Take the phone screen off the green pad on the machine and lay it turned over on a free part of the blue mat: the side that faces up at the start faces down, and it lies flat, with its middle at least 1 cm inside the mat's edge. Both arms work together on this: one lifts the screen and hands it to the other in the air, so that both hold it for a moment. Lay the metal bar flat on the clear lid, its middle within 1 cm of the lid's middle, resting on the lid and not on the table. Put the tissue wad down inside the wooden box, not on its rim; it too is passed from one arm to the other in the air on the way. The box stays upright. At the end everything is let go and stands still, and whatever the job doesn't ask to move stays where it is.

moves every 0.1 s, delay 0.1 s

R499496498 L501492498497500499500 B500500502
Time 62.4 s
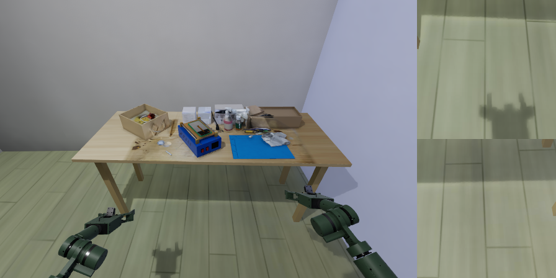C537 R604689391499566575600504498087e612644252 L395703374500567575600498501087e390647234 E500536

R498492496499500501500 L502484496494501498500
R495485492498499503500e521496501 L505466493489502497500
R494479490498499504500e529494501 L506454490484502496500
R494473487498499504500 L508443491483503495500
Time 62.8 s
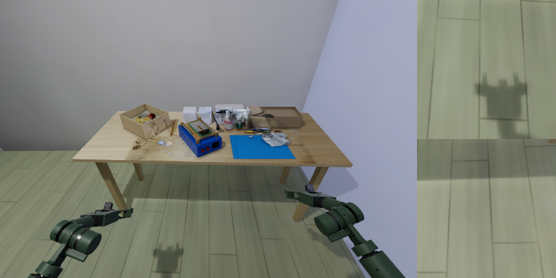C537 R602684388497568573600507498086e617643252 L397694370504577563600494501087e385645243 E500536

R492468485498499505500 L509439490481503495500
R491466484498498506500e524492506 L512439490481502495500
R490465484497498506500e528489509 L515439490482502495500
R492465483497499505500 L523444488481503495500
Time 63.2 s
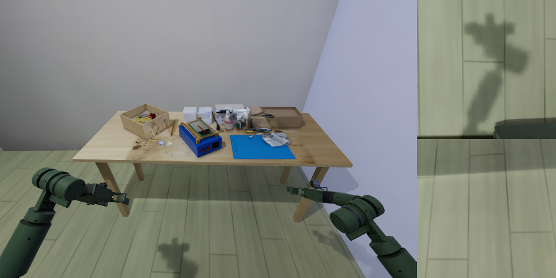C537 R599671381489571570599516499086e624640253 L402671363513592537599486500087e383635271 E500536

R490464484497499506500 L530446487481503494500
R490465484497498506500 L537453486486496497500
R491464484498498506500e512490514 L543460486491489502500
R491464484497499506500e512490516 L549469484494488504500
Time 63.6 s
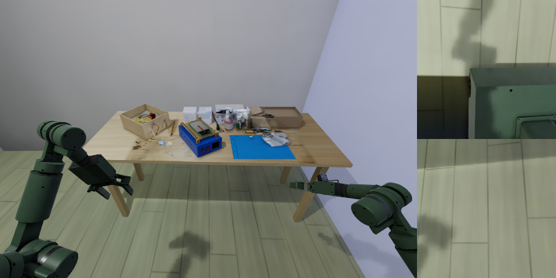C537 R595656373481573566597524501086e628637259 L415650356517598513598482508087e394619294 E500536

R491465484497499505500 L553475484495488504500
R490464484498499506500 L556480484496489504500
R490464484497499506500 L557483484496490504500
R490465484497498506500 L556484483496490504500
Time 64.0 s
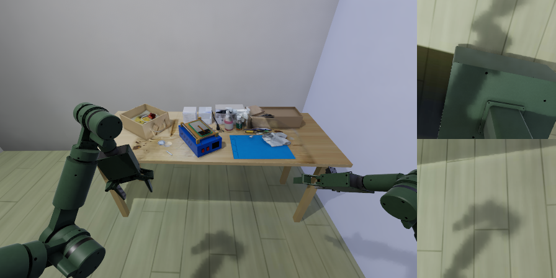C537 R591642366474574562595533500086e631633266 L438640349508599508596490527087e415611298 E500536

R490465485498498506500 L556483483496489504500
R492471487498499505500 L553484484496490503500
R493476490499499504500 L549485485496491503500
R495482493499500503500 L535489489497494503500e517479502
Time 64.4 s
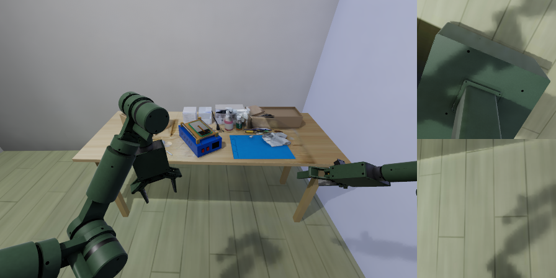C537 R587629359467575558592540501086e630629275 L461634342502600502590497543087e433602297 E500536

R497487495 L524493493498497502500e504486505
R498494498 L510497498
L502499499
hold
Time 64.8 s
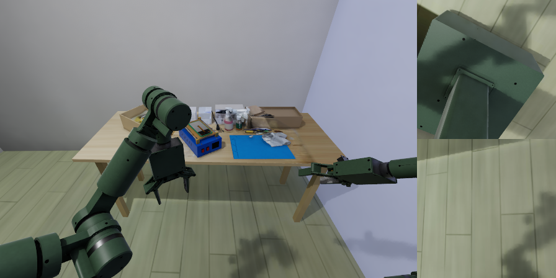C537 R586624357466574557591542500086e630627279 L469631340499600499588501547087e438596298 E500536

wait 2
B505499500
B510499500
B515498500
B518497500
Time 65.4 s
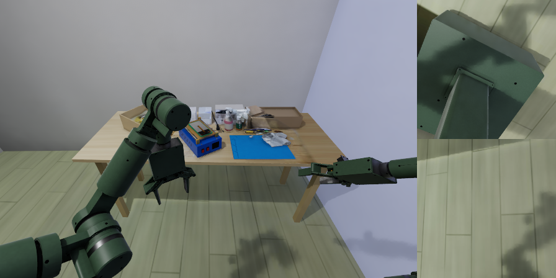C537 R586624358465574557591542500086e630627279 L469631340499600499588501547087e438596299 E500536

B519497500
B519497500
B520497500
B520497500
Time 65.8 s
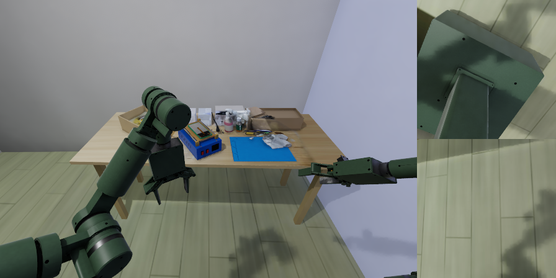C536 R586622360466574558591542500086e629624281 L469629344499600499588501547087e438593302 E500536

B520497500
B520497500
B519497500
B519496500
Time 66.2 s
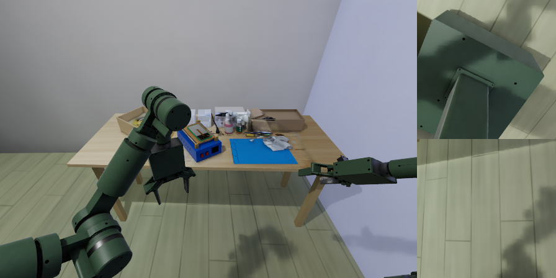C536 R588624361466574558591542499086e630626281 L471631345499600499589501546087e439595303 E500536

B519496500
B519496500
B520497500
B520497500
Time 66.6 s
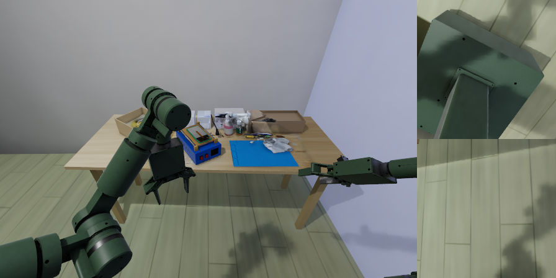C535 R587622365465574557591542501086e631624286 L471628347499600499588501548087e440593305 E500536

B520497500
B519497500
B519497500
B519497500
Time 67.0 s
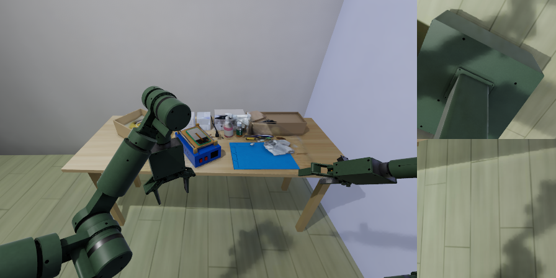C536 R584621361466574558591542500086e627623282 L467627345499600499588501547087e435592303 E500536

B519497500
B520497500
B520497500
B520497500
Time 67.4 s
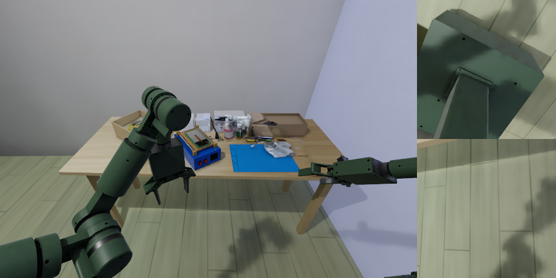C536 R588623361466574558591542500086e631625281 L471629344499600499588501547087e440594303 E500536

B520496500
B519496500
B519496500
B519497500
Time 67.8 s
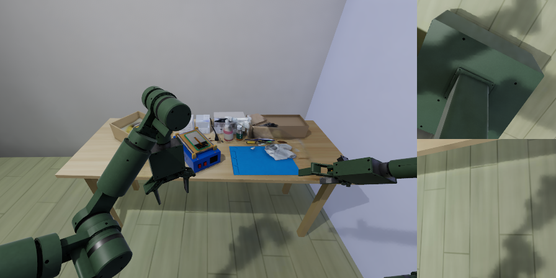C536 R586623362465574557591542501086e630626283 L470630344499600499588501548087e439594302 E500536

B519497500
B520497500
B520497500
B520497500
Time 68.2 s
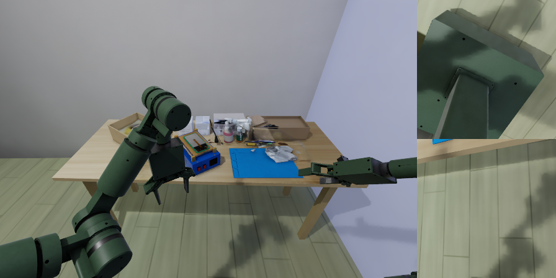C536 R586622360466574558591542500086e629624281 L469628343499600499588501547087e437593301 E500536

B520497500
B519497500
B519497500
B519496500
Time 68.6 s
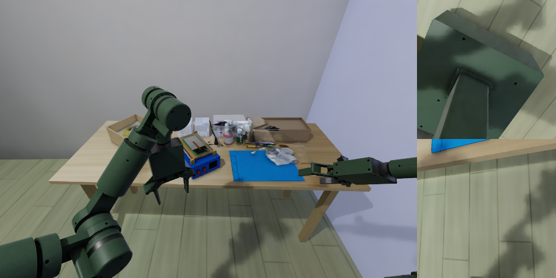C536 R586623359466574558591542499086e629625279 L469629343499600499589501546087e437594301 E500536

B519496500
B519496500
B520497500
B520497500
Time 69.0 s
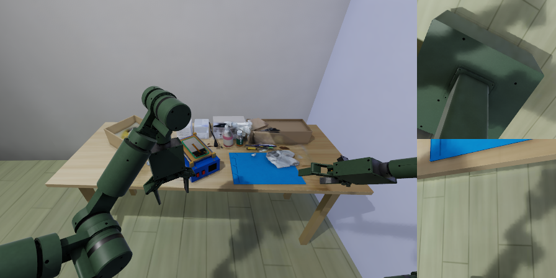C536 R586621361466574558591542500086e629624281 L469628344499600499588501547087e437593303 E500536

B520497500
B520497500
B519497500
B519497500
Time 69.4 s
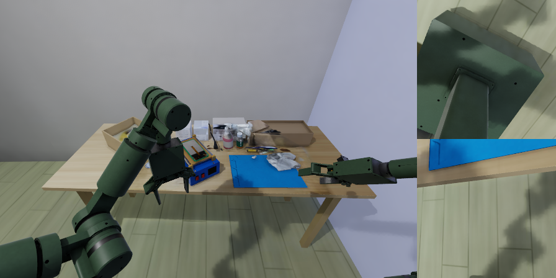C537 R586624360466574558591542499086e628626281 L469631344499600499589501546087e437595303 E500536

B519497500
B519497500
B519497500
B520497500
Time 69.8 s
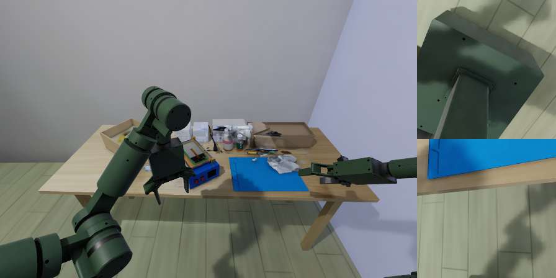C536 R586623360466574558591542500086e629626281 L469630343499600499588501547087e437595302 E500536

B520496500
B520496500
B520496500
B519497500
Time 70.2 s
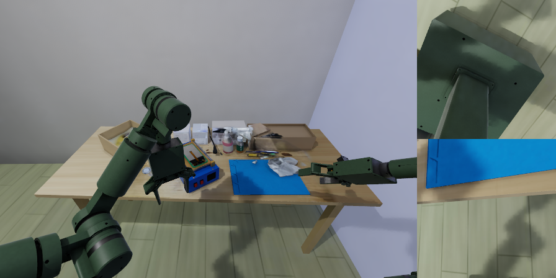C536 R585621361466574558591542500086e628624281 L468628344499600499588501547087e436593302 E500536

B519497500
B519497500
B519497500
B520497500
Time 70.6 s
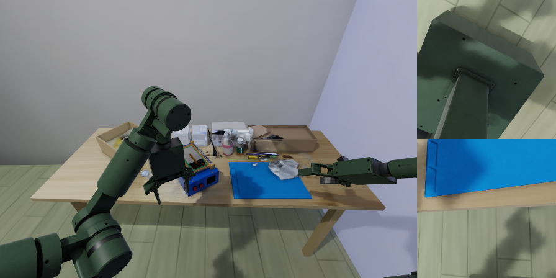C536 R590625363466574558591542500086e633627284 L473632347499600499588501547087e441596305 E500536

B520497500
B520497500
B520497500
B519497500
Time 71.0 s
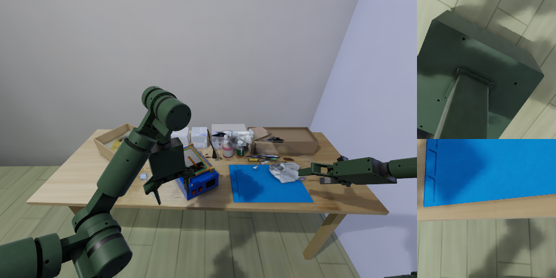C535 R588620362466574558591542499086e631622283 L471626346499600499589501546087e439591304 E500536

B519496500
B519496500
B519496500
B520497500
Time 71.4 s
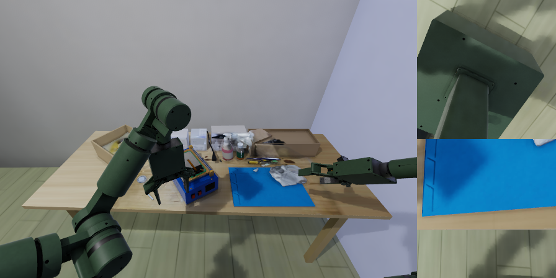C536 R582623365466574557591542500086e626626286 L466630348499600499588501547087e434594306 E500536

B520497500
B520497500
B520497500
B519497500
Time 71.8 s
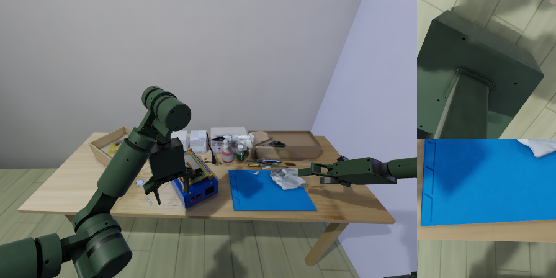C535 R587619360466574558591542500086e630622281 L470626344499600499588501547087e438591302 E500536

B519497500
B519497500
B519497500
B520497500
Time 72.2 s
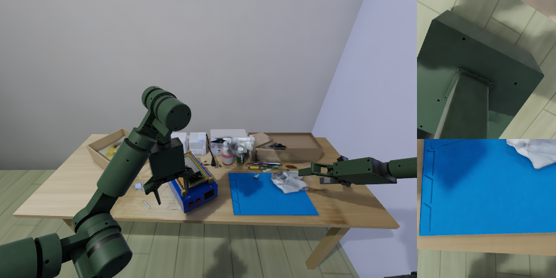C536 R586622361466574558591542500086e630624282 L470629344499600499588501547087e438593302 E500536

B520496500
B520496500
B519496500
B519497500
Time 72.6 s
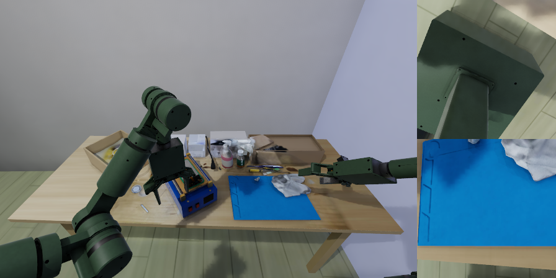C536 R591625359466574558591542499086e634627280 L474632343499600499589501546087e442596301 E500536

B519497500
B519497500
B520497500
B520497500
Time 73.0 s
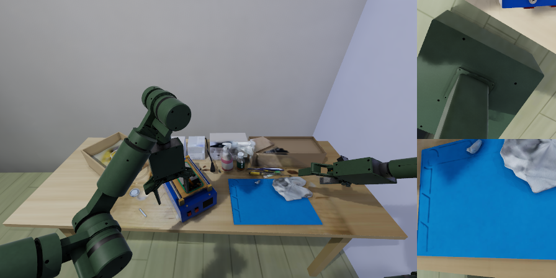C535 R589620356466574558591542500086e632622277 L472627340499600499588501547087e440591298 E500536

B520497500
B520497500
B519497500
B519497500
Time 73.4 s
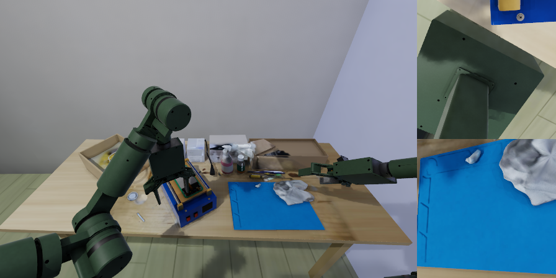C536 R591620363467574558591542499086e633622283 L474627348499600499589501546087e441591307 E500536

B519497500
B519496500
B520496500
B520496500
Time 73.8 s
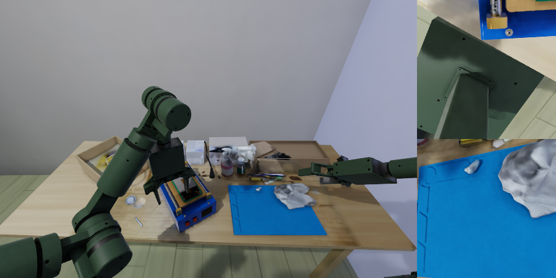C536 R584622361466574558591542500086e627625282 L467629345499600499588501547087e436594303 E500536

B520497500
B520497500
B519497500
B519497500
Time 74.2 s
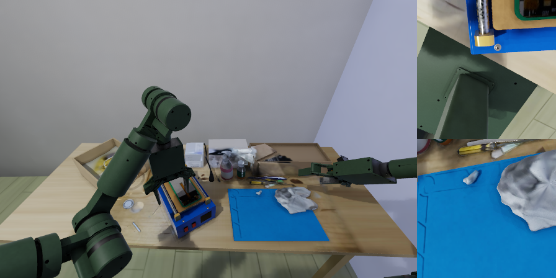C537 R587623360466574557591542500086e630625281 L470630342499600499588501547087e439594300 E500536

B519497500
B519497500
B519497500
B520497500
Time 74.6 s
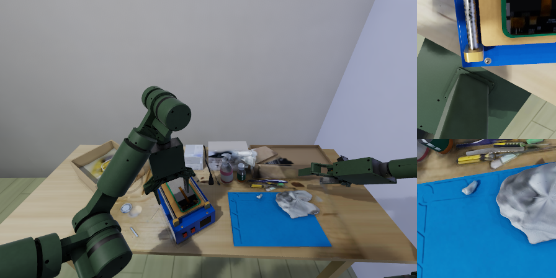C536 R587621361466574558591542500086e630623282 L470628345499600499588501547087e438592303 E500536

B520497500
B520496500
B520496500
B519496500
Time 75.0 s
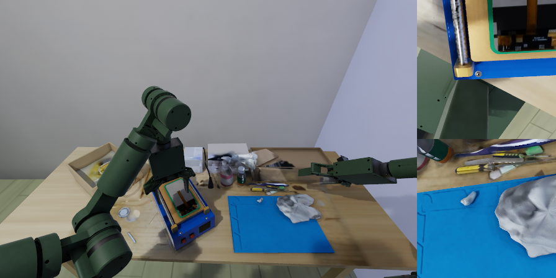C536 R589620363466574558591542500086e632623284 L472627346499600499588501547087e440592304 E500536

B519497500
B519497500
B519497500
B520497500
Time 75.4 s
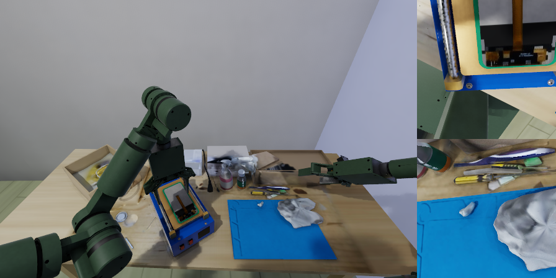C536 R589619366466574558591542500086e632621287 L472626349499600499588501547087e441590307 E500536

B520497500
B520497500
B519497500
B519497500
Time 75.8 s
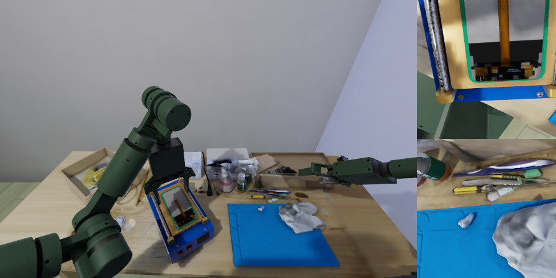C536 R588623362466574558591542500086e631625283 L471629346499600499588501547087e439594304 E500536

B519497500
B519497500
B520496500
B520496500
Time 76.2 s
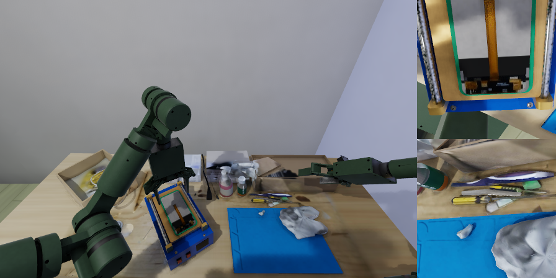C536 R586622359466574557591542500086e629625280 L469629342499600499588501547087e438593300 E500536

B520496500
B520497500
B519497500
B514498500
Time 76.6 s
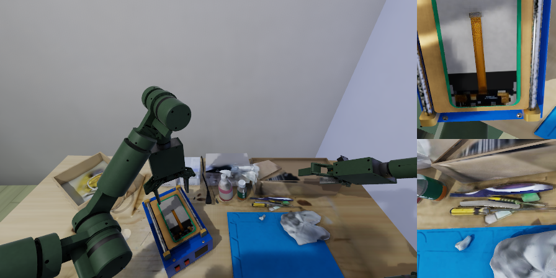C535 R587622362466574557591542500086e630624283 L470629345499600499588501547087e439593303 E500536

B509498500
B505498500
hold
hold
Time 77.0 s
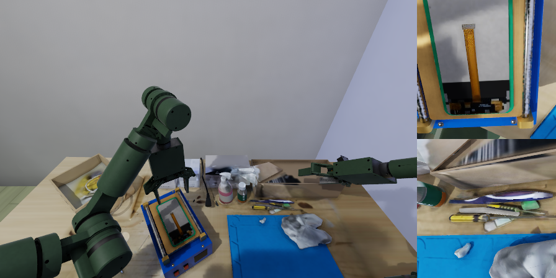C536 R591623360466574557591542500086e634626281 L474630342499600499588501547087e443595300 E500536

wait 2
L501505495501499500500
L502510490501498500500
L504521479500497499500
L506530470500495499500e493534485
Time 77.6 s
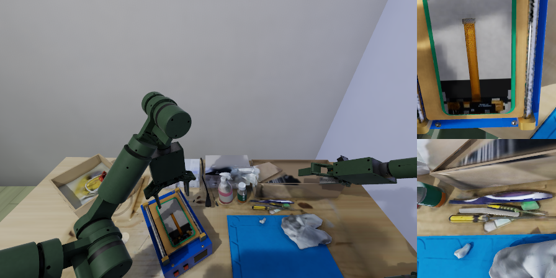C536 R591623360466574557591542500086e634626281 L475633339500600501587500549087e443599298 E500536

L505531476500497499500e486529490
L501528487
L500519494
L500512498
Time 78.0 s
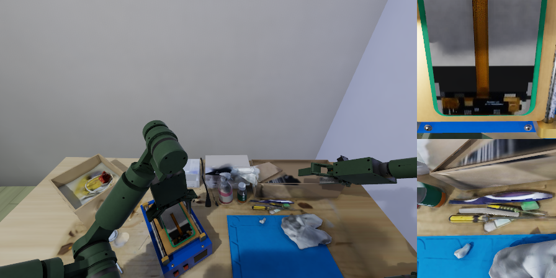C536 R591623360466574557591542500086e634626281 L476645331501600501585499552087e439610293 E500536

L500509500e489502505
L499508500e487501507
L498503501
hold
